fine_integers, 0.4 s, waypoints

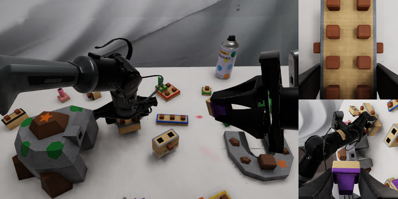R 256 -122 239, 45 81 -37, -20 -31 -93, 31. L 414 71 44, 35 10 -93, 26 -96 -1, 63. Camera 27 -15 471, 73 4 -68, 0 -100 -5
25591,-12208,23939,-18965,5156,-3174,3099,41367,7061,4443,-30070,-4015,-5668,6325

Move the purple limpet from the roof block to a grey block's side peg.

25594,-12162,23918,-18969,5144,-3141,1942,41604,6935,4503,-30181,-3993,-5629,5194
